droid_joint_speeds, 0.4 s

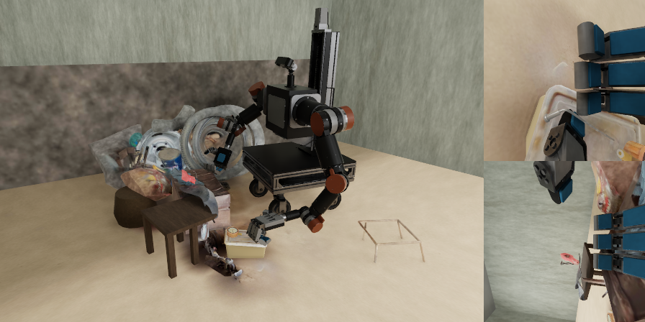R joints 147 -83 13 83 -147 68 -144, 496 -160 350, 73 51 46, -4 -64 77, 50, tips -99 -60 140, -108 -124 141, -81 -139 137, -55 -156 134. L joints -83 -60 -48 55 -63 60 -155, 397 474 97, 9 12 -99, 79 59 14, 0, tips -98 77 127, -78 81 106, -49 89 93, -25 104 83. Camera 943 1739 1035, -32 -88 -34, -94 34 0

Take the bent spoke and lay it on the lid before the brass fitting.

[0.00, 0.00, 0.00, 0.00, 0.00, 0.00, 0.00, 0.61, 0.000, 0.000, 0.000, 0.000, 0.000, 0.000, 0.000, 0.000, 0.000, 0.000, 0.000, 0.000, -0.01, -0.02, 0.00, -0.06, 0.03, 0.01, -0.03, 1.00, 0.000, 0.000, 0.000, 0.000, 0.000, 0.000, 0.000, 0.000, 0.000, 0.000, 0.000, 0.000]
